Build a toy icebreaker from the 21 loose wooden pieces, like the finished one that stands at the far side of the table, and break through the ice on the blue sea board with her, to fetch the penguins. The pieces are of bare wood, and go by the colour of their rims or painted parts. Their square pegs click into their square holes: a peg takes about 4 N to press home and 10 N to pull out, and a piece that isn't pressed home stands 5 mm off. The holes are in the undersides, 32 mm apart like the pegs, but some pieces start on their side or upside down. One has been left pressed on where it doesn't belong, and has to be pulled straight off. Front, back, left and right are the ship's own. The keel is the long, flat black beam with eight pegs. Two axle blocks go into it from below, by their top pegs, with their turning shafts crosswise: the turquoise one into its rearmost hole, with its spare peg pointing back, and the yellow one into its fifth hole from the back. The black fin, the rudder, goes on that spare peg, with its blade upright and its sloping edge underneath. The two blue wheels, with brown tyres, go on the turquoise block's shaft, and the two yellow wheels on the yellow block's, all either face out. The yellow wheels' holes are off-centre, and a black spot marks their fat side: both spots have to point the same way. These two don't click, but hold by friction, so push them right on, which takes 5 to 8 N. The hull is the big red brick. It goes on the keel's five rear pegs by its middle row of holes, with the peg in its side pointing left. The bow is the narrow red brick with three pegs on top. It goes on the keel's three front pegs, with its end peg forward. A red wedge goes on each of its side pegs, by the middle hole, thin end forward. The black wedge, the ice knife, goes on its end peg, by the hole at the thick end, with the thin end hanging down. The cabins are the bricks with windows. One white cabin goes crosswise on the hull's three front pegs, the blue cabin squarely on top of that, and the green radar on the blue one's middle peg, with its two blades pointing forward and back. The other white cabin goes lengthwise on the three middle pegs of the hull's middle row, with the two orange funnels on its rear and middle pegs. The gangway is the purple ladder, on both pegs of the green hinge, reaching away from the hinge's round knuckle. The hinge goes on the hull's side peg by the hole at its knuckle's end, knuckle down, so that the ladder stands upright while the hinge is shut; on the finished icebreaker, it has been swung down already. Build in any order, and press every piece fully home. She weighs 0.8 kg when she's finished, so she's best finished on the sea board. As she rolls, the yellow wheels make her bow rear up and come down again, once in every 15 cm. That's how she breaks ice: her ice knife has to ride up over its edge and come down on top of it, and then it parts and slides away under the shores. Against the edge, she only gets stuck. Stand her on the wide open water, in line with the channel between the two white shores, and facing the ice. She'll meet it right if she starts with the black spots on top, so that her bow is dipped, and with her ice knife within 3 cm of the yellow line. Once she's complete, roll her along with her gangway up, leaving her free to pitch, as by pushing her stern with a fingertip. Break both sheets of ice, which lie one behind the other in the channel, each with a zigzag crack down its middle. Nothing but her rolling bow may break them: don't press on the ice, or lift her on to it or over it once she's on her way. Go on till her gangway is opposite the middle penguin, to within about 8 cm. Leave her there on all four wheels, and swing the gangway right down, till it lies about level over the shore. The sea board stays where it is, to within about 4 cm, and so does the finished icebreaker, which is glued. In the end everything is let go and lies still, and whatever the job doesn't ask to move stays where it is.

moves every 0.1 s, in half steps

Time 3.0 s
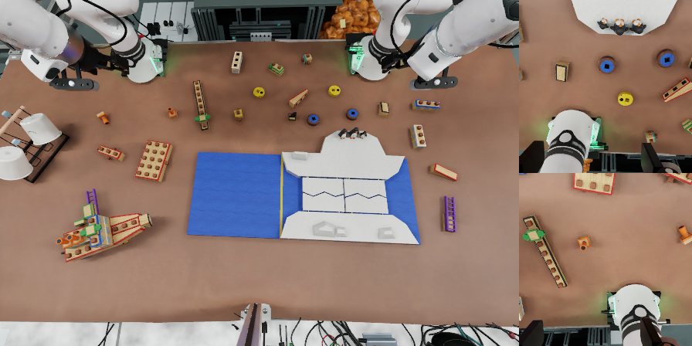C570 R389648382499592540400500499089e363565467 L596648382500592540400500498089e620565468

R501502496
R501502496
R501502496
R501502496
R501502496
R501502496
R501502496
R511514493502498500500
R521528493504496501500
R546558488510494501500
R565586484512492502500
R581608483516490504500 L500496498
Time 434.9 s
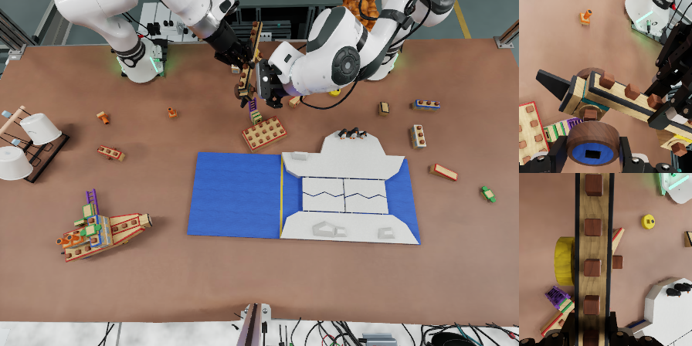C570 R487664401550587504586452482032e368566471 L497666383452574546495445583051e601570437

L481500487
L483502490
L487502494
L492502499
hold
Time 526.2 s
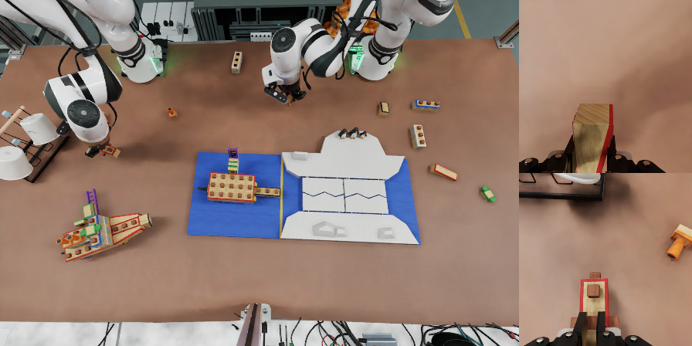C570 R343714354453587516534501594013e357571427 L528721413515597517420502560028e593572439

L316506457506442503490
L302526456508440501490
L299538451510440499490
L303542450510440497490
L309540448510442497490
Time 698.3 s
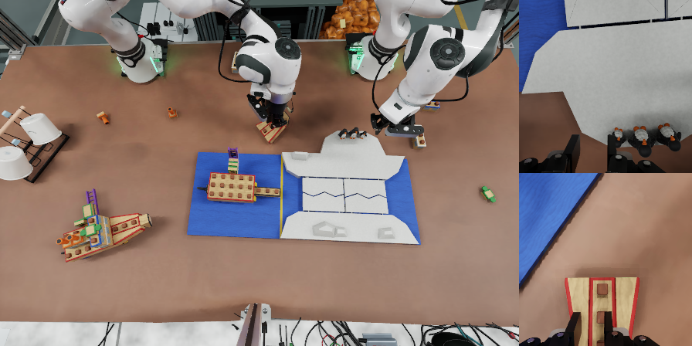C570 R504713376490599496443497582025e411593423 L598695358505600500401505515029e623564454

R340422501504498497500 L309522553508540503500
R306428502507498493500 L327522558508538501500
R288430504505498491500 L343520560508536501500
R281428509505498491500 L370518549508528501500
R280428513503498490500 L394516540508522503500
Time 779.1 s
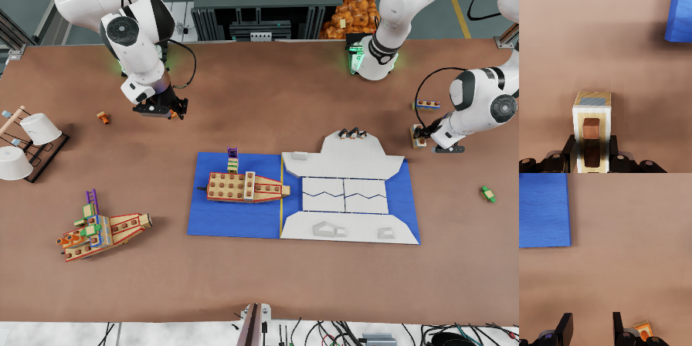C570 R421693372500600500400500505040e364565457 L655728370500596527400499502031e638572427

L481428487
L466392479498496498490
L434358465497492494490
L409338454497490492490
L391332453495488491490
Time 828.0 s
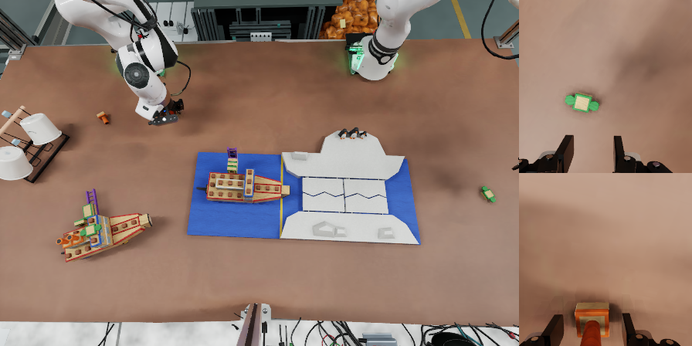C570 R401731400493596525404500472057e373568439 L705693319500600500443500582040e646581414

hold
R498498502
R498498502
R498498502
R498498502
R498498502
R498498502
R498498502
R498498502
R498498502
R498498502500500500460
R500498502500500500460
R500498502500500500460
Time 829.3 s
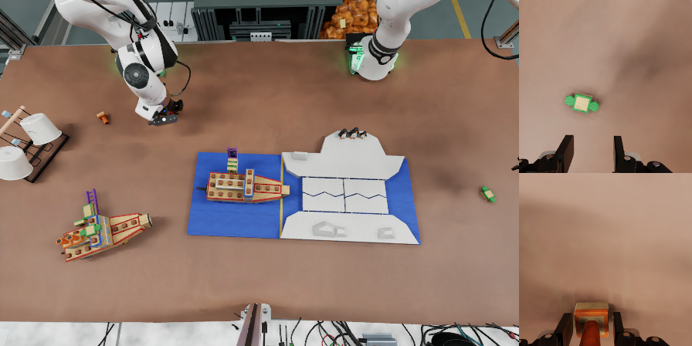C570 R400731400493596526404500473041e373568439 L705694319500600500443500582040e646581414

R500498502500500500460
R500498500500500500469
R500498500500500500469
R500498500500500500469
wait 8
R500482498
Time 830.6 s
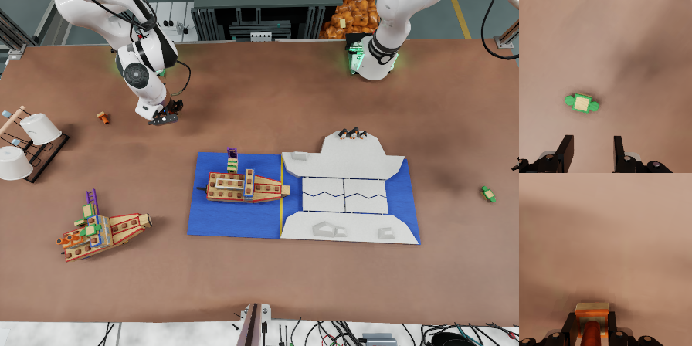C570 R400731401493596526404500473031e373568440 L705694319500600500443500582040e646581414

R500466498
R515438480498512502490
R530416460494524503490
R559408421487548504490
R579408391485566508490
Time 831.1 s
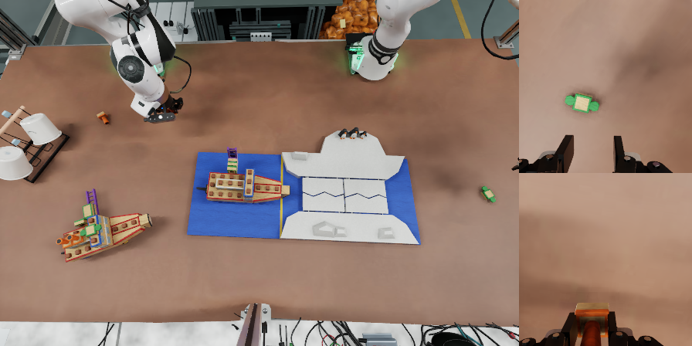C570 R405721397495597525402500481031e369566446 L705694318500600500443500582040e646581414

R596414371485578508490
R603422362487584508490
R608432359491588507490
R612440355493590505490
R616456352497592504490
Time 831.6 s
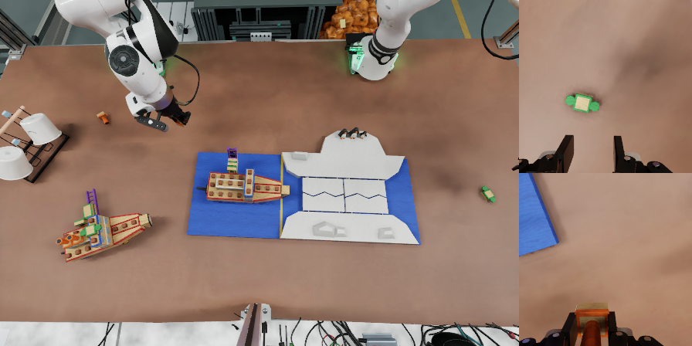C570 R424699371505599514407499537031e370566445 L705693318500600500443500582040e646582414

R623466349500594502490
R626478343502596500490
R630488340502596498490
R630496340504596497490
R632502342504594497490
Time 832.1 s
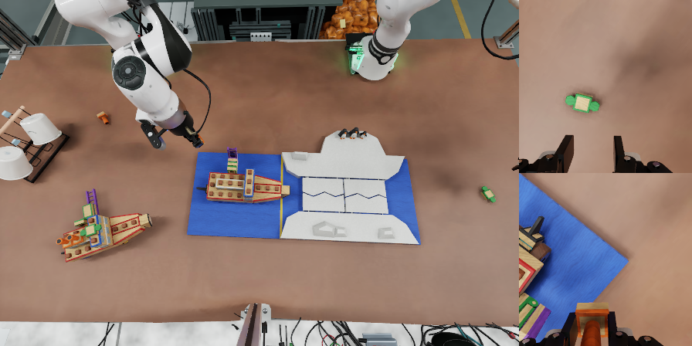C570 R443690347512599506439503579031e377570433 L705693318500600500443500582040e646582414

R630506344507592495490
R628508343507592493490
R612514357507582493490
R598518372507572493490
R574524401507554495490
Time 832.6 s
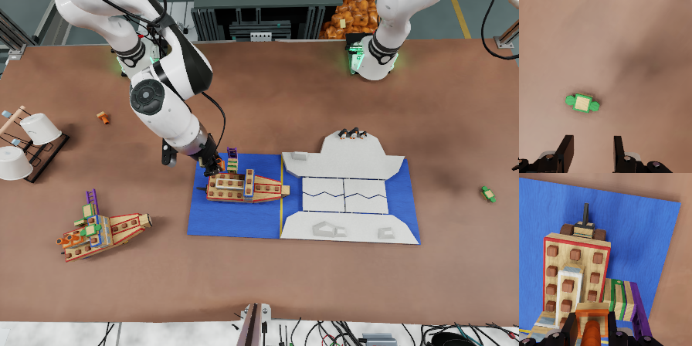C570 R464685323520598499487503599031e388580418 L705693318500600500443500582040e646582414

R557526423506542497490
R535528448504526499490
R523530467504518501490
R513530478504512501490
R508532485504510501490
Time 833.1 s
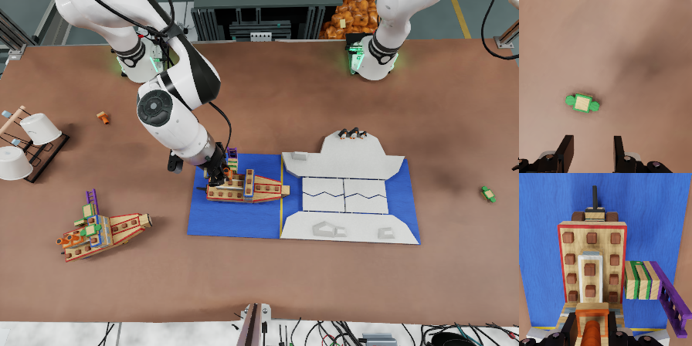C570 R470684315522598498502502600031e392586413 L705694318500600500443500582040e646582414

R506532485504508501490
R504532486504508503490
R506530487502506502490
R506522489
R503512492
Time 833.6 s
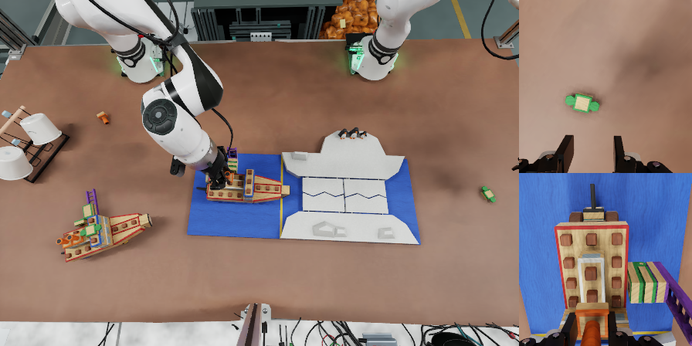C570 R471688314521598499505500600031e393588411 L705694318500600500443500582040e646582414

R501502494
R498494498
R498492500
R498494502
R496496503
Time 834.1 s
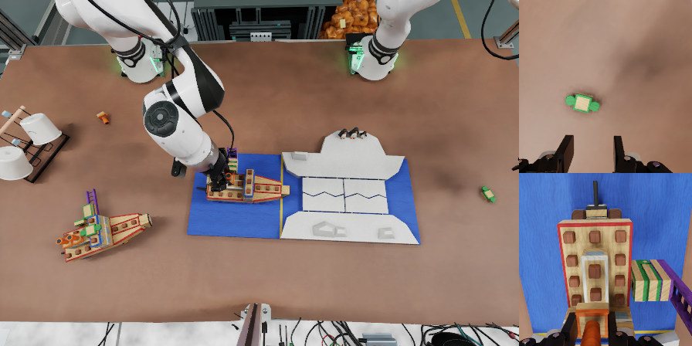C570 R471688313521598498505501600031e394589410 L705694318500600500443500582040e646582414

R495498505
R496498503
R496498503
R494498503
R494500503
R493500505
R495502505
R496502503
hold
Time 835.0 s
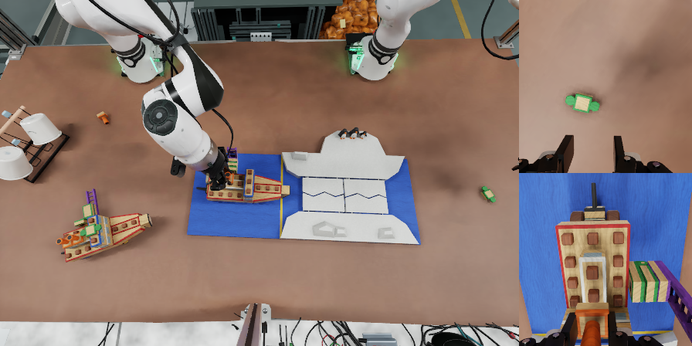C570 R471688313521598498505500600031e393588411 L705694318500600500443500582040e646582414

hold
hold
hold
hold
hold
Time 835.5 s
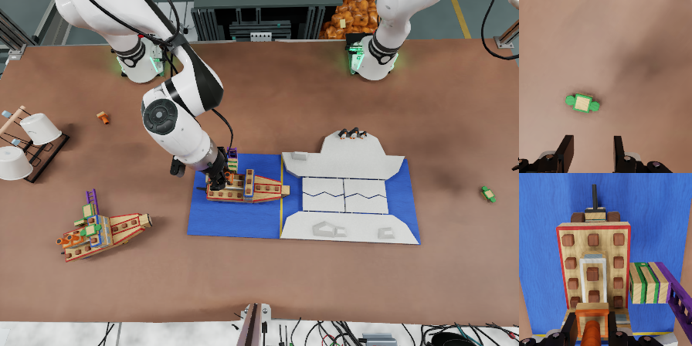C570 R470688313521598498505501600031e393588411 L705694318500600500443500582040e646582414

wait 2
R502512500
R500524500
R500534500
R500540498502500498490
R503532496
R507522495
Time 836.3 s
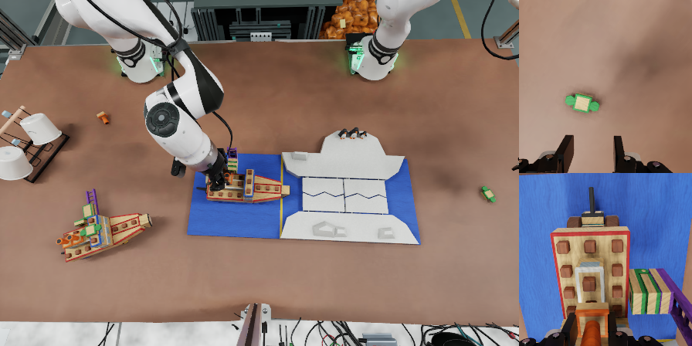C570 R469692314520598498506501600030e393588411 L705694318500600500443500582040e646582414

R509514493
R509508493
R509506493
R509506493
R509506493
R509504493
R509502493
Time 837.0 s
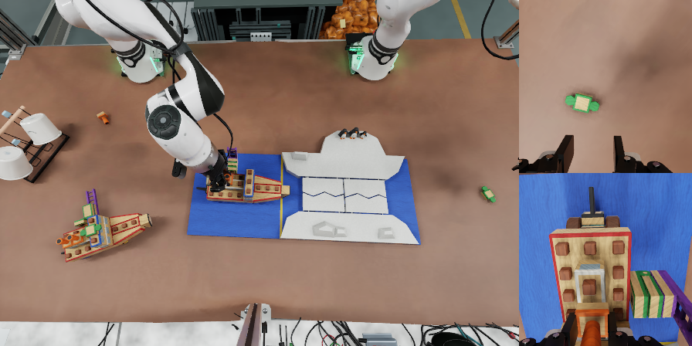C570 R469694314520598498506501600030e394589410 L705694318500600500443500582040e646582414

R509500495
R506498497
R504498501
hold
R499498504
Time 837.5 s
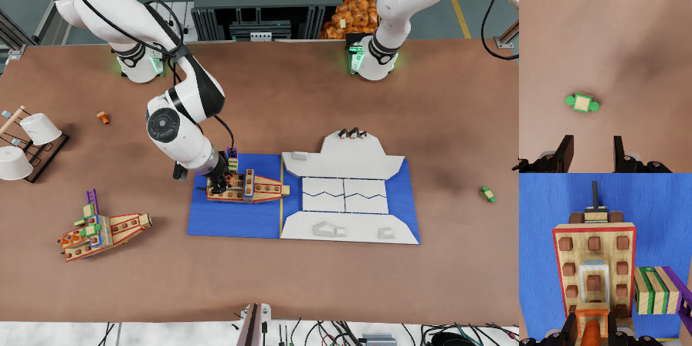C570 R471694313522598498505501600030e394590409 L705694318500600500443500582040e646582414

R499498506
R497498504
R497498504
R497498504
R497498504
R497500504
R497502504
R497506504
R497510504
R498512502
R498518502
R498524502
R498520502
R498522500
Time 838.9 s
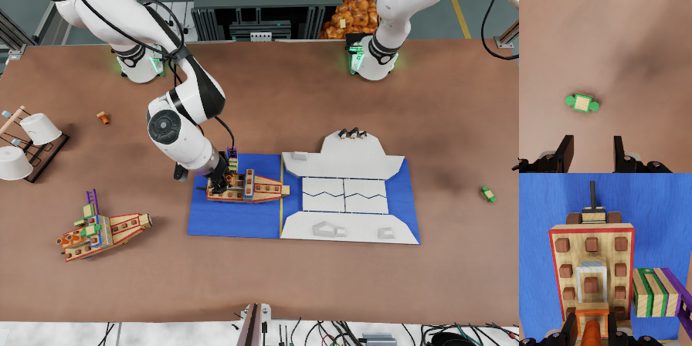C570 R471695313521598499505500600030e394590409 L705694318500600500443500582040e646582414

R496526501
R496526501
R498526502
R498526502
R498522502
R500516502
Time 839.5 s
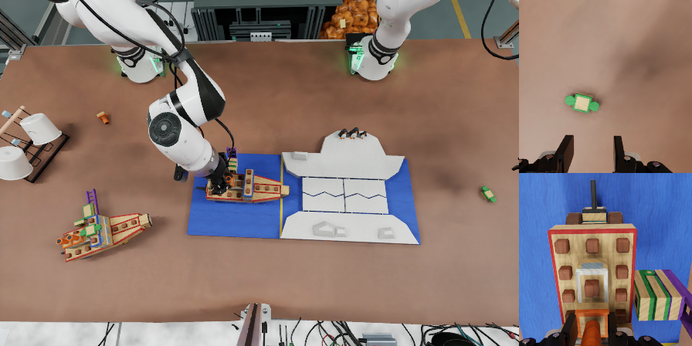C570 R470696313521598500505499600030e394591408 L705694318500600500443500582040e646582414

R500514502
R500514502
R500514502
R500510502
R498508502
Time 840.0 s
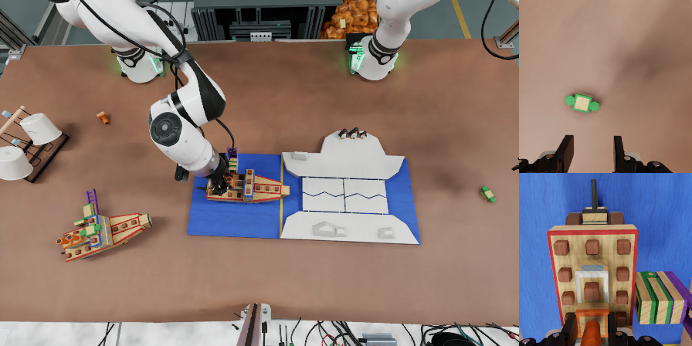C570 R470698313522598499505500600030e394591408 L705694318500600500443500582040e646582414

R498506502
R498506502
R498504502
R498504502
R498504502
R498504502
R498504502
R498504502
R498504502
R498504502
R498512502
R497518504
R497518504
R496518503
R496518503
R496518503
R496518503
R496510503
R497500504
R497500504500500500514
R497500504500500500510
R497500504500500500510
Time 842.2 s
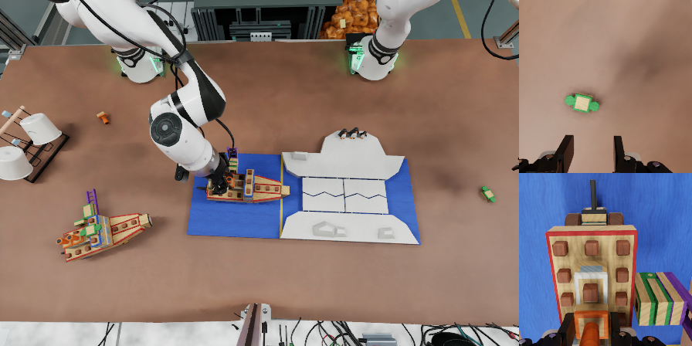C570 R470698313522598499505500600035e394591408 L705694318500600500443500582040e646582414

R498498502500500500505
R503486494
R505480495
R505480495
R505482495
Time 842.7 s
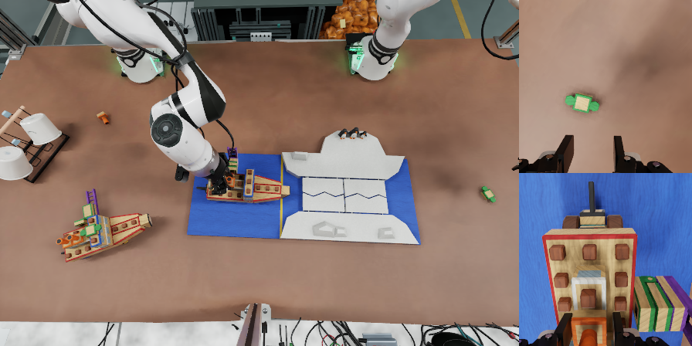C570 R470699314521598499505500600040e394591408 L705694318500600500443500582040e646582414

R502486498
R500490500
R499496504
R497500504
R497502504
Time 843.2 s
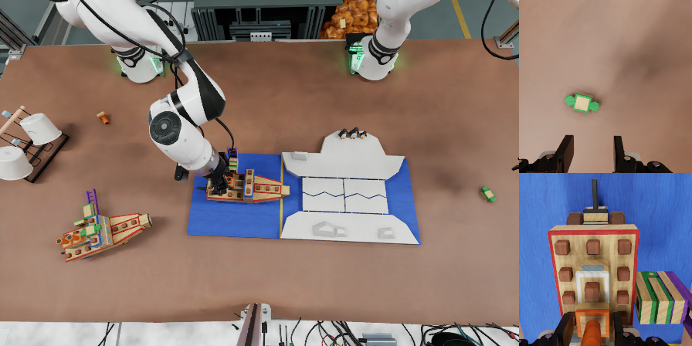C570 R470697313522598498505501600040e394591409 L705694318500600500443500582040e646582414

R497502504
hold
hold
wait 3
R496484499
R492466499
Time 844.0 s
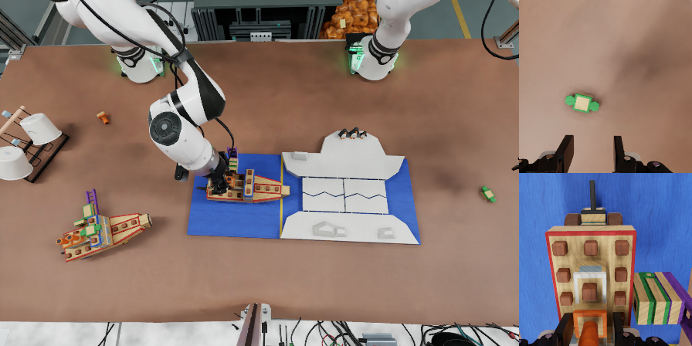C570 R470697314522598499505500600040e394590409 L705694318500600500443500582040e646582414

R484442500
R478424501500498500500
R454440514499488504500
R434462526501476508500
R395498549502456512500
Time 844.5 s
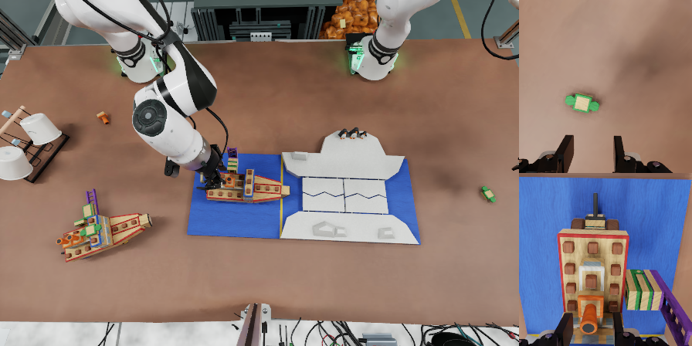C570 R467686315522598501500499600040e391587412 L705694318500600500443500582040e646582414

R362526566504440517500
R334542583508428519500
R318546593509420521500
R315544599512416520500
R317540601512414516500
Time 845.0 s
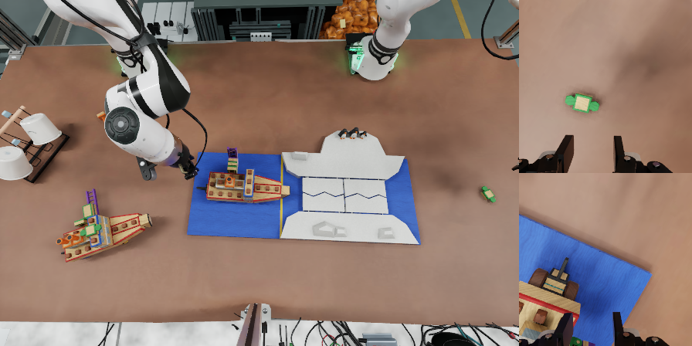C570 R441692327510598515458491590040e383580415 L705694318500600500443500582040e646582414

R319538601515414512500
R319538601517414510500
R317538601521416507500
R319538599524416505500
R328536592524420503500
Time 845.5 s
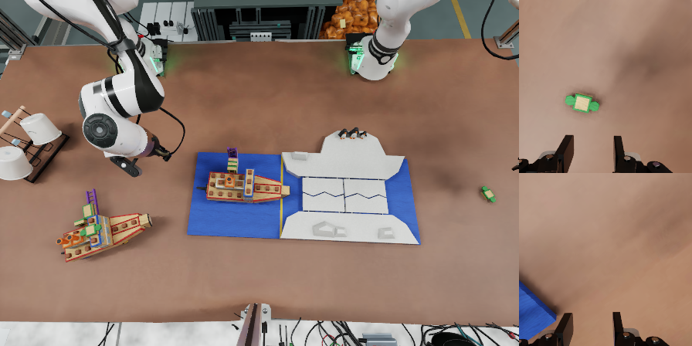C570 R406701345494595532416478550040e375575421 L705694318500600500443500582040e646582414

R339534586522426501500
R367528571520438501500
R389520558516448500500
R401516531516452500500
R404516509516454500500
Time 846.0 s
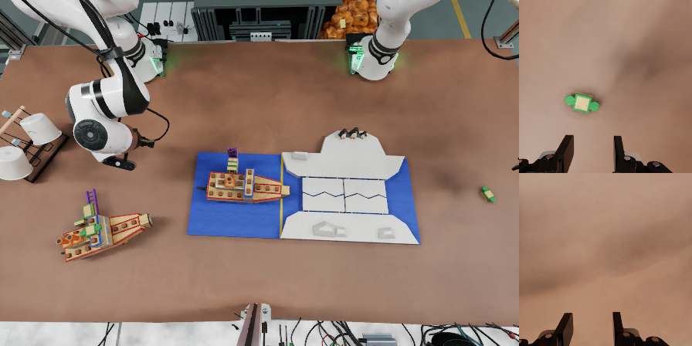C570 R385706356483590541404476514040e371574422 L705694318500600500443500582040e646582414

R398518496518452498500
R393524488520452499500
R398528496520456499500
R406530506518462500500
R395532532522458499500
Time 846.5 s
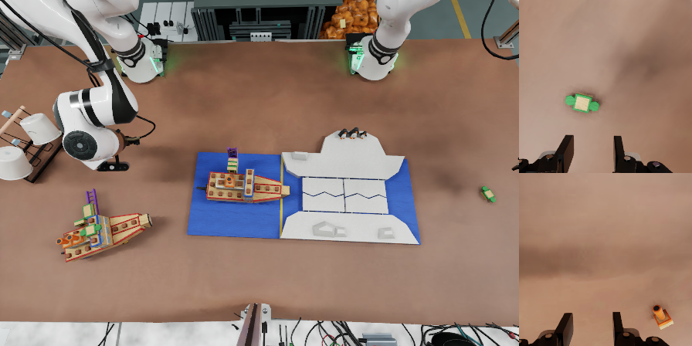C570 R368709358476585547403480487040e369575419 L705694318500600500443500582040e646582414

R379532557527452495500
R364534585531446492500
R355536604536444491500
R369532604532448490500
R390526596528454490500
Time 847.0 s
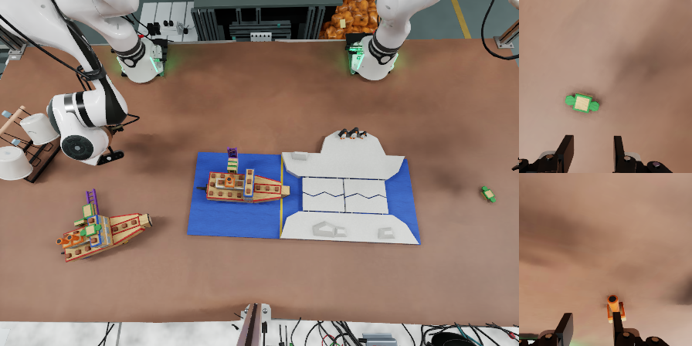C570 R348714372467576556409492458040e366576417 L705694318500600500443500582040e646582414

R422520570517464490500
R445512549509472493500
R466506526501480496500
R478502511496484497500
R486500502494488499500
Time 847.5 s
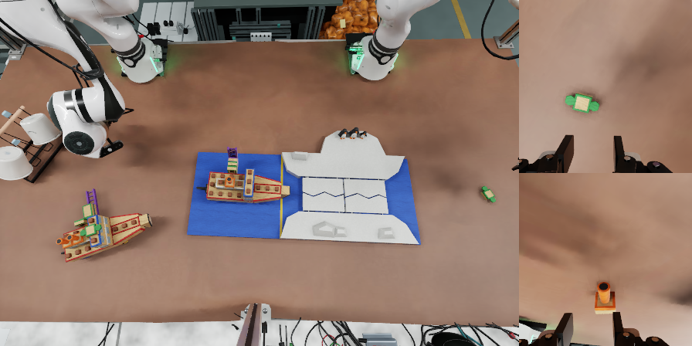C570 R339716382464571560415501447040e364575418 L705694318500600500443500582040e646582414

R486500498494488499500
R486502498494490499500
R486502498494490501500
R488502500496492501500
R492500503
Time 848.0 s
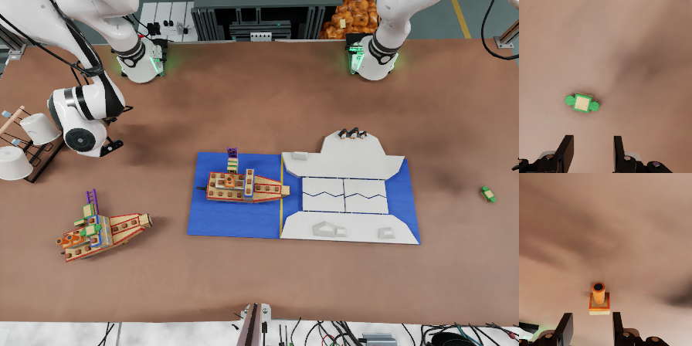C570 R337716382461572557418500443040e364574419 L705694318500600500443500582040e646582414

R496500501
hold
hold
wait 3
R493512507500502500500
R486524516498502498500
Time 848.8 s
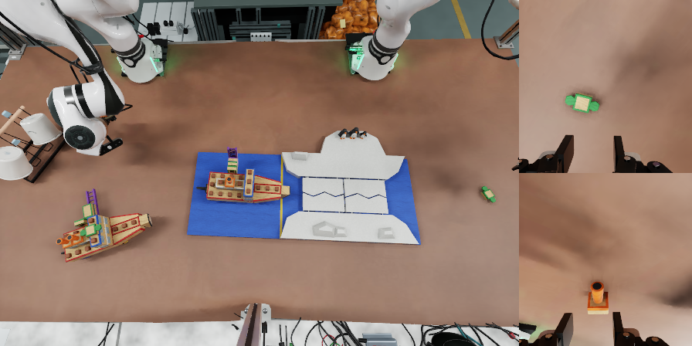C570 R337716382461573556418500443040e364574420 L705694318500600500443500582040e646582414

R476540531
R470550540
R472548541500504500500
R477544535
R482540526
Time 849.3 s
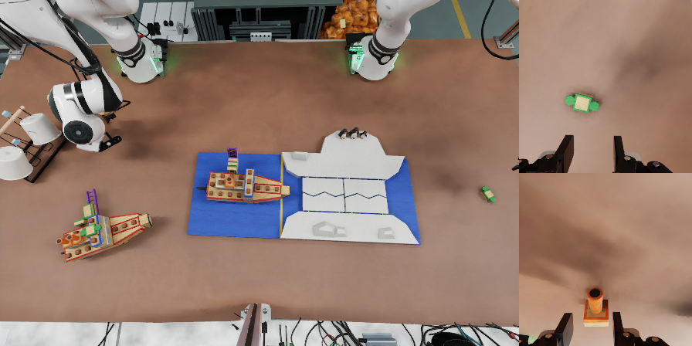C570 R332723388463574556418501443040e362574420 L705694318500600500443500582040e646582414

R485534520
R488532517
R490526511
R490524511
R490522511
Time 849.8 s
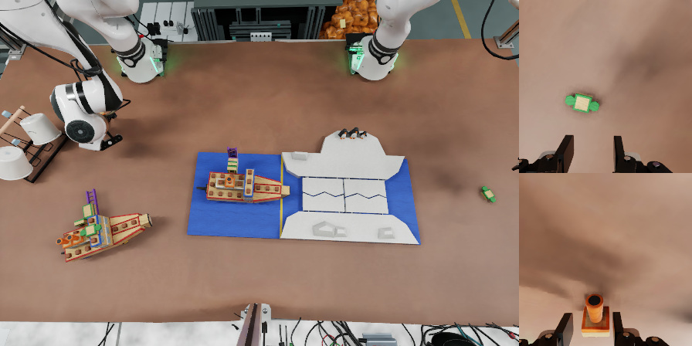C570 R330727391463574556418501443040e362575418 L705694318500600500443500582040e646582414

R490524511
R488524513
R490522511
R493516507
R496514503
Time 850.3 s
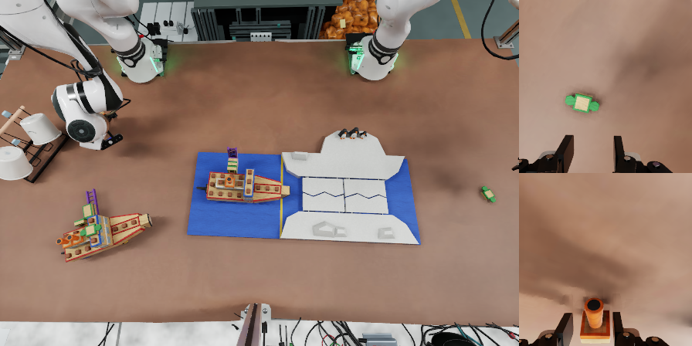C570 R330729392463574556418502443040e361576417 L705694318500600500443500582040e646582414

R496510501
R496510501
R496510501
R496510501
R496508499
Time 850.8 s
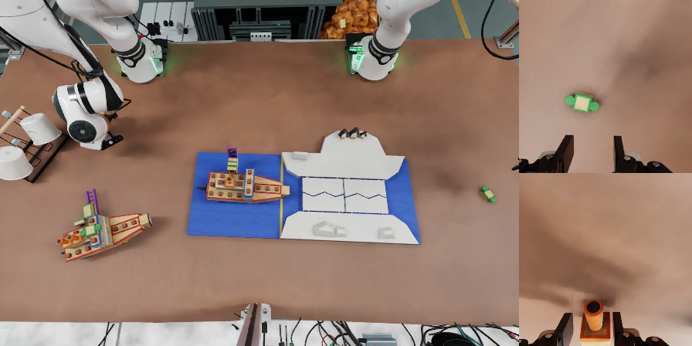C570 R329730393463574556417500444040e361576416 L705694318500600500443500582040e646582414

R498504498
R499500496
R499498494
R499498494
R501498496
